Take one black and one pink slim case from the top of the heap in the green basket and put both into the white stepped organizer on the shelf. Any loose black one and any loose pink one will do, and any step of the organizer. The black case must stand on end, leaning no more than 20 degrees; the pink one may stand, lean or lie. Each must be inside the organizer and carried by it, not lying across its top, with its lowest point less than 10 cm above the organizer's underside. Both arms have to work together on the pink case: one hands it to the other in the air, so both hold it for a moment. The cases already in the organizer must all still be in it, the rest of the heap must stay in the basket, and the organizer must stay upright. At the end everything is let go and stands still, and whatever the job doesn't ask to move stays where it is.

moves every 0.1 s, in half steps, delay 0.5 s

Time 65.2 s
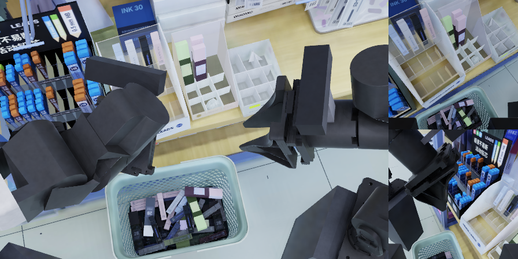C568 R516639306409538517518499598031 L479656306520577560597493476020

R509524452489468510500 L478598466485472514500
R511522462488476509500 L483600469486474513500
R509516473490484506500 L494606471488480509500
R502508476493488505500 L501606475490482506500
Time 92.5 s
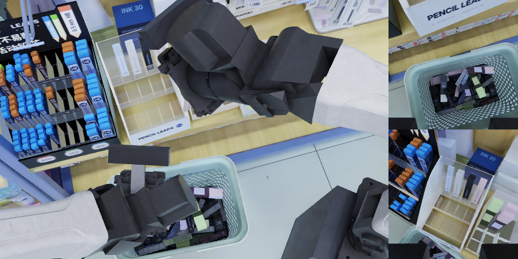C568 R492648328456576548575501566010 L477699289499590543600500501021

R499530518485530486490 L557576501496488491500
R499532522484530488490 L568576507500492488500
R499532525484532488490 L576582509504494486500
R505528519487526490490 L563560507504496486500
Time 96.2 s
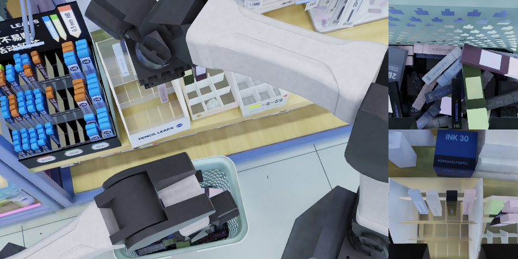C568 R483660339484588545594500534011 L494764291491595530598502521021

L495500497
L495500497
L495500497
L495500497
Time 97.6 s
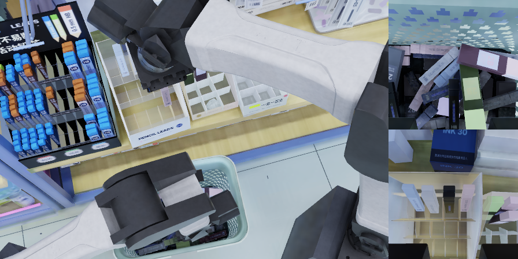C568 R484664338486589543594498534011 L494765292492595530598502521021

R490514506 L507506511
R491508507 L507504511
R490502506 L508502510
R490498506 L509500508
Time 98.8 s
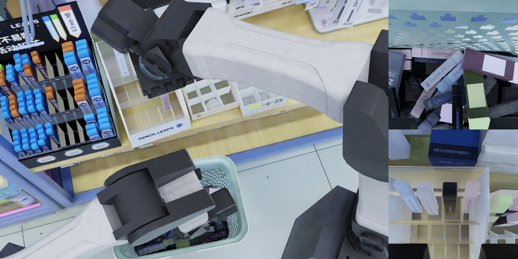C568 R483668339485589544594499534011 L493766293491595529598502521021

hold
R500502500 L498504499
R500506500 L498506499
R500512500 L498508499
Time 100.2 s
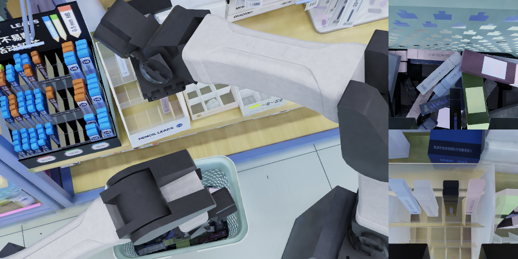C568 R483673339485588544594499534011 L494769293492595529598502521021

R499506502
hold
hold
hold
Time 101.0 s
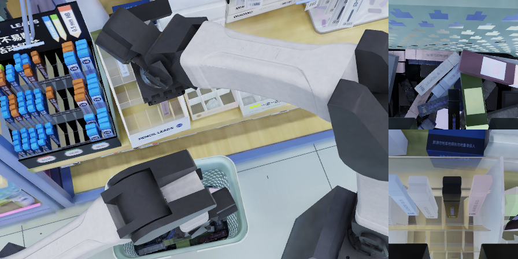C568 R483676339484588545594500534011 L494769294492595530598502521021

hold
hold
R500500500500500500515 L500500500500500500486
R500500500500500500515 L500500500500500500486
R500500500500500500515 L500500500500500500495
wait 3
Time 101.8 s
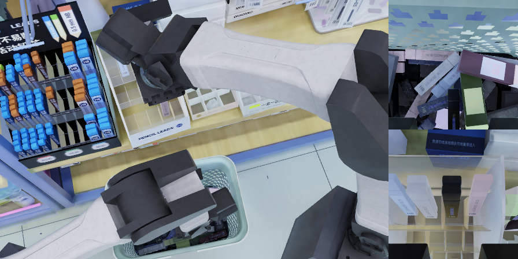C568 R483676339484588544594499534011 L494769294492595530598502521012

hold
hold
hold
hold
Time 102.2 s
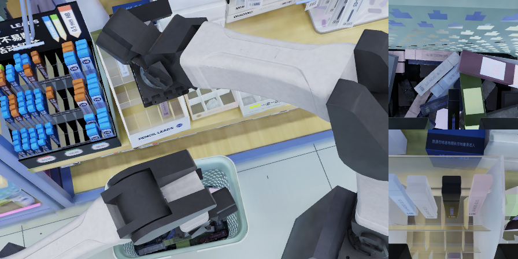C568 R483676339484588544594499534026 L494769294492595530598502521010

R502490497 L502498501
R502482492 L503496502
R506460485 L507490504501500498500
R510440478500498500500 L510484506
R520420470505488503500 L509476505
R524398468509480508500 L510468503
R533388464515468514500 L509450501
R541400457515456514500 L509432496
R544422456515452511500 L511408490
R535436460513452510500 L515394483
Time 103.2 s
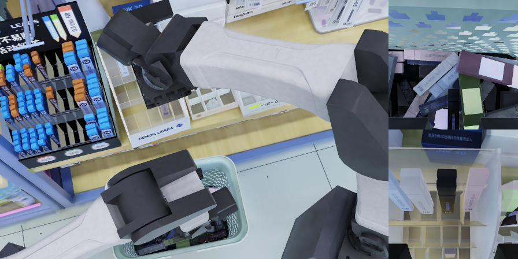C568 R485676338487589543594497534026 L495769294492595530598501521010

R522444471512458512500 L513400482
R518444473512460512500 L510400478500502500500
R520444477511462513500 L504400477501502503500
R525444477513462514500 L496396475501502505500
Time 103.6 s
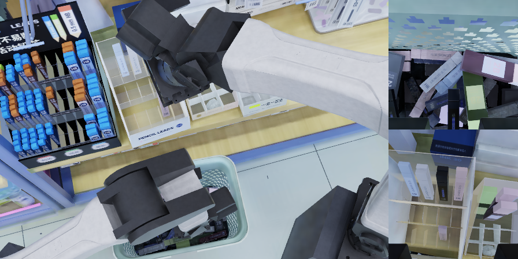C568 R492662333476585546588499547026 L493764293491595529598502521010

R519454483509470512500 L496418479
R527458486509470512500 L495418485505502507500
R536460486508468514500 L489414491507504509500
R550460485510466515500 L483400493509506512500
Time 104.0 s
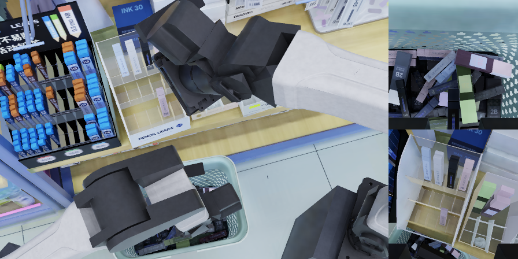C568 R497656329465582545578499563026 L495750292493595530598501520010

R537460485508472514500 L488414497508506510500
R540458487511468516500 L488414500510512511500
R552464486510462518500 L480416502509518517500
R564470486509462517500 L478416501509522519500
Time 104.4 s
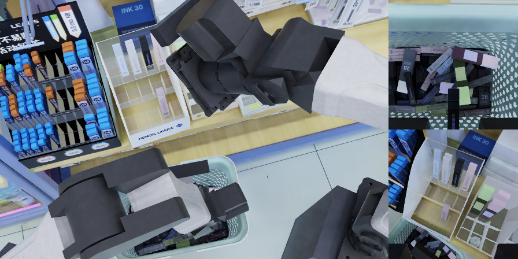C568 R502652328456579543570500572026 L496739290493595530598502518010

R567462484510458518500 L483410506509528519500
R565462476510452518500 L487408511509534519500
R559472470508454514500 L484416511508532518500
R563476463507452516500 L480412511508536521500
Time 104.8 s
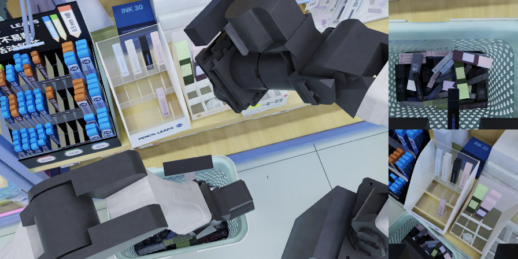C568 R511648328447575541562501579026 L495728290491594533599505515010

R563476460507448516500 L478408510507540523500
R551478460505452515500 L481418509508536521500
R532474456505454515500 L481410512507540523500
R514466460508456514500 L479402513508544526500
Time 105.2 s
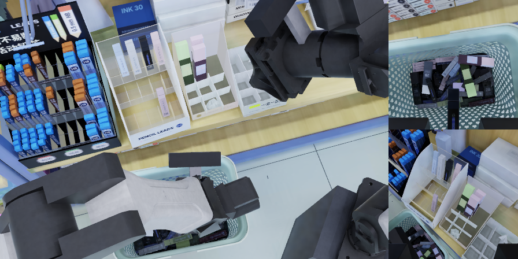C568 R525643331437567539553501585026 L494717291488592536599512502010

R503468467508466514500 L476392514508550530500
R497472473507478511500 L475386515508552530500
R487476474505482507500 L475394515507552532500
R488478481504488505500 L472402516505552535500
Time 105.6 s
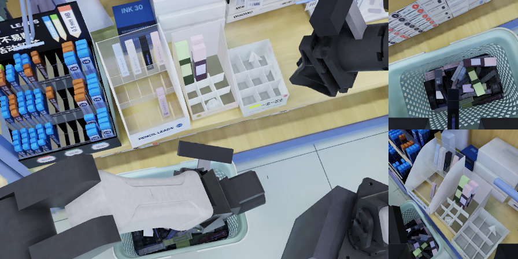C568 R536642330429563530541502591026 L492708292486591539597521485010

R490478485504492505500 L469412517503550539500
R493476489504494505500 L472416516502550540500
R493478491504496505500 L472416516502550540500
R495484493 L472416516502550540500
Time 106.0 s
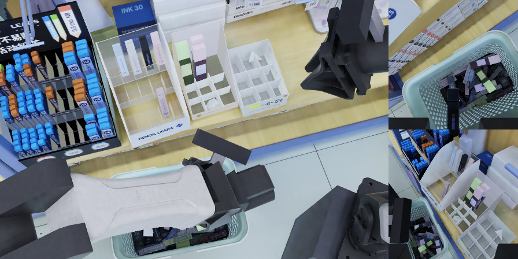C568 R538641328423560523530503595026 L490696295485589544588533464010

R497492494 L472418516502550540500
R499498497 L471416518502550540500
L474416517500550539500
L475414518500552539500
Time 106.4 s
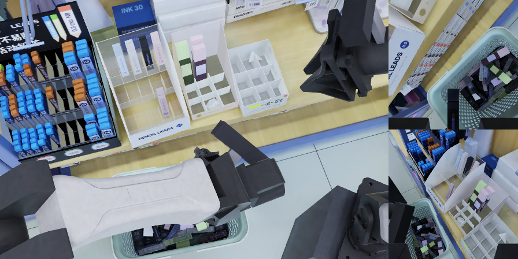C568 R537639327422559521528502596026 L488685298480586547568546444010

L475412518501552538500
L477410519501552538500
L480408518502550536500
L482406519502550536500
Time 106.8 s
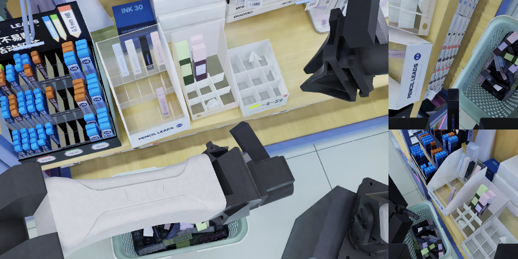C568 R537638326421558521527502596026 L486678300477584549548554431010

L479406520502550536500
L479408520502550536500
L480416526503548539500
L484424532502546540500
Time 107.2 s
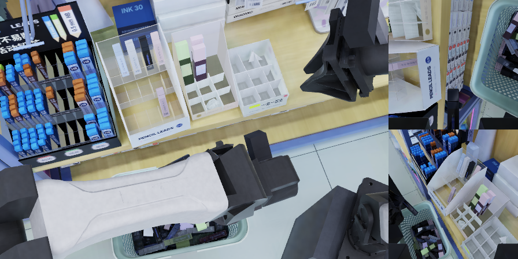C568 R537638326421558521527502596026 L484669303474581553517558420010

L487438541501544542500
L488448548500542544500
L489456551499540546500
L487460557499538548500
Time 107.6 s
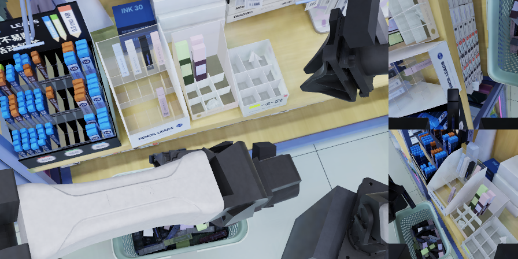C568 R537638326421558521527502596026 L482661306473578556492557418010

L489466558498538550500
L492470558497538552500
L493474556497538552500
L494474557497538552500
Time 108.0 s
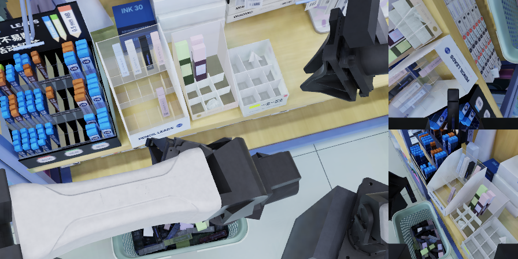C568 R537638326421558521527501596026 L481656311470574560465550421010

L496476558500540551500
L494480557499540553500
L493484559499538553500
L494482561497536552500
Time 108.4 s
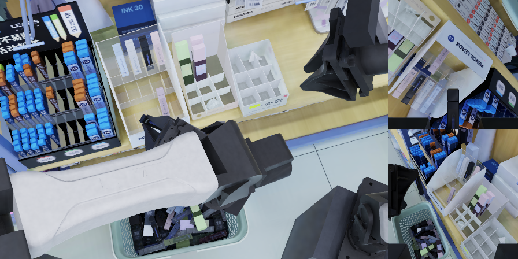C568 R537638326421558522527501596026 L479653321464569563440535428010

L493482568501532542500
L491486567500526535500
L491486559501520526500
L496480551503516518500
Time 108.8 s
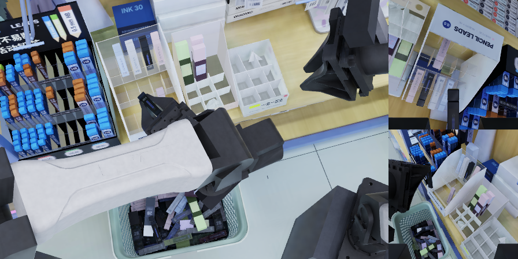C568 R537638326421558522527501596026 L478652328461563567424518438010

L501480531506512513500
L500488521506510510500
L496494514504508509500
L492496514505506507500
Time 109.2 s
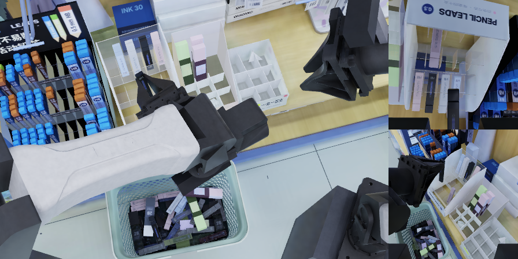C568 R537638326421558522527501596026 L476653338458559569415502448010

L489496515505502507500
L491496516506502506500
L494492510507502504500
L494498506504502505500
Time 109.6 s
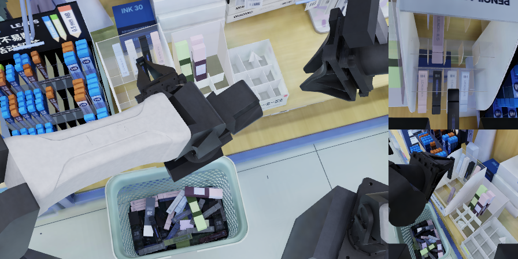C568 R537638326421558522527501596026 L477654343460557571412497453010

L493504500504500505500
L494502499504500505500
L492500498504500505500
L492500498504500505500
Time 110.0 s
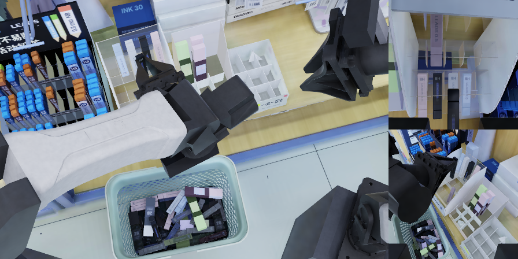C568 R537638326421558522527501596026 L476654345460557572412497454010

L492498498504500505500
L492498498504498505500
L492496498504498505500
L492496498
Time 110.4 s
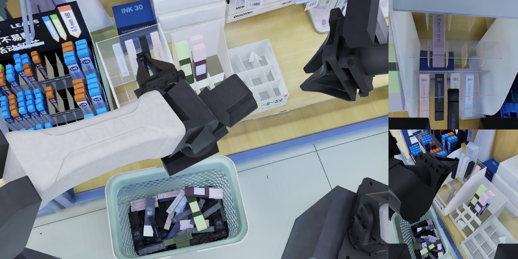C568 R537638326421558522527501596026 L477655345461557572411497454010

L492498498
L497498498
hold
hold
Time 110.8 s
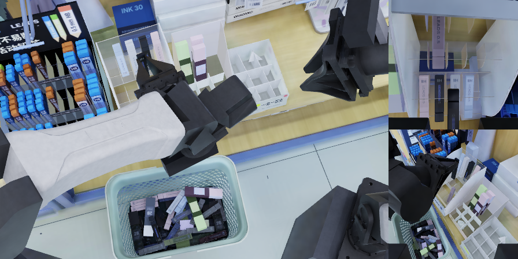C568 R537638326421558522527501596026 L476655345460556573411496454010

hold
hold
L500504500
L500508500
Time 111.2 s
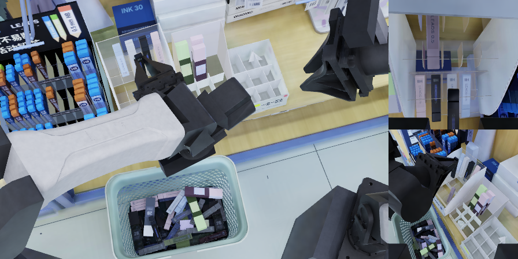C568 R537638326421558522527501596026 L476655345459554573411495454010

L500514500
L500520500502500501500
L502520501
L502522501
L503524502
L503522502
L503524502503502499500
L503524502
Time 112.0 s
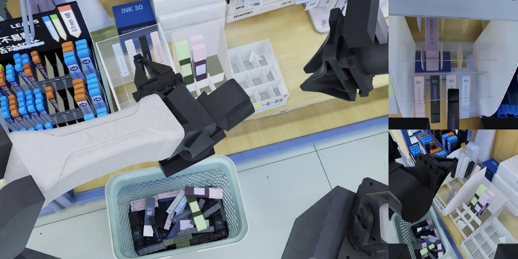C568 R537638326421558522527501596026 L475656345458554573412495454010

L503520502
L505512503
L507508504
L505508503
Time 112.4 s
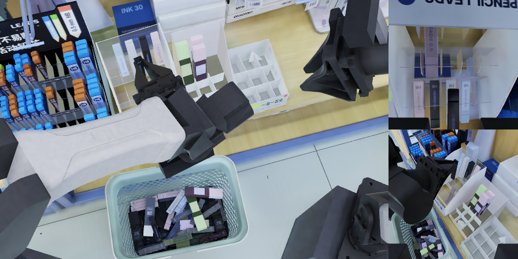C568 R537638326421558522527501596026 L475658345459553574412495454010

L503508502
L503510502
L502510501
L502508501
